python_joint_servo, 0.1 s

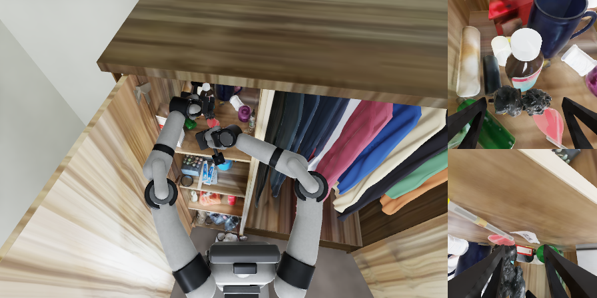R joints -110 19 -72 -84 -37 -39 -52, 483 114 34, 64 14 -75, -34 93 -12, 46. L joints -111 28 -80 -51 112 50 0, 604 141 110, 72 -20 -66, -27 -96 0, 89. Camera -107 44 860, 54 1 -84, -1 -100 -2
right.servo_j([-1.926, 0.326, -1.265, -1.470, -0.650, -0.688, -0.903])
right.gripper.move(0.046)
left.servo_j([-1.931, 0.491, -1.393, -0.884, 1.953, 0.871, 0.005])
left.gripper.move(0.089)

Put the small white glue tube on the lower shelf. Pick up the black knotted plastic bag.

right.servo_j([-1.917, 0.309, -1.265, -1.451, -0.649, -0.695, -0.904])
right.gripper.move(0.048)
left.servo_j([-1.909, 0.476, -1.388, -0.861, 1.936, 0.867, -0.010])
